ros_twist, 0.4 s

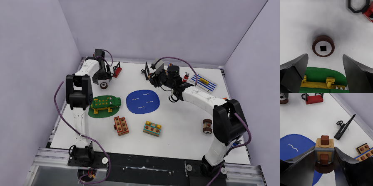R 450 -2 194, 67 65 -36, 74 -65 20, 31. L 497 327 58, 36 12 -93, 33 -94 1, 73. Camera -135 50 882, 56 2 -83, 7 -100 3

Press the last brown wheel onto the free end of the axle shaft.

right_twist: {linear: {x: 0.003, y: 0.000, z: -0.001}, angular: {x: -0.29, y: -0.58, z: 0.27}}
right_gripper: {position: 0.000}
left_twist: {linear: {x: -0.001, y: 0.002, z: 0.000}, angular: {x: 0.00, y: 0.01, z: 0.00}}
left_gripper: {position: 0.074}
